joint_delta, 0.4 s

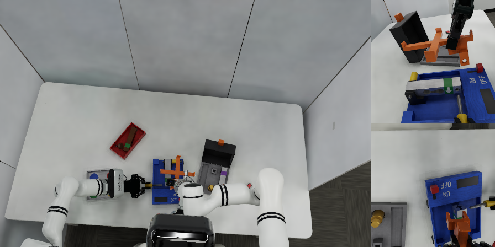R joints 68 107 -140 -104 -138 -89 101, 296 21 133, 33 18 -93, 0 98 19, 14. L joints -5 -102 98 71 92 68 -71, 286 140 58, 20 -73 -65, -97 -8 -21, 14. Camera 53 -22 1323, 37 2 -93, 6 -100 0

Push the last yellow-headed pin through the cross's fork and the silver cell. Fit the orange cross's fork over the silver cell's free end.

R514509491530484538468486 L500500500500500500500486
